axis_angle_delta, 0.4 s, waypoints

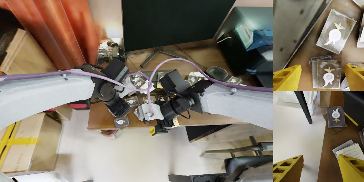R 220 -71 48, -13 60 -79, 98 19 -2, 58. L 312 47 29, 16 -20 -97, -78 -62 0, 72. Camera 68 3 545, 51 -6 -86, -5 -100 4

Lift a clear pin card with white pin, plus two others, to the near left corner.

right gripper: 5.7
left position: -0.4 0.2 -1.1; rotation: 0.16 0.78 0.61 0.6; gripper: 7.2
